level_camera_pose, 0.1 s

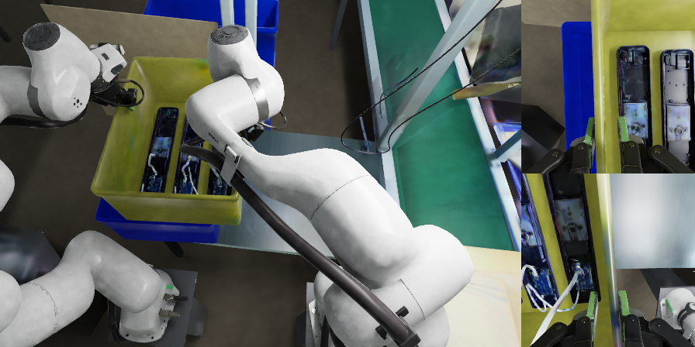R -43 717 482, 1 100 -1, 100 -1 -7, 22. L -378 728 617, 6 95 32, 100 -5 -3, 23. Camera 1148, 2 88 48, 100 -2 0
R489679371501600499600499493022 L406682404506595532600495497023

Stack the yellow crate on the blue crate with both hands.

R478678372502600499600498492000 L395680408504593537600499492000
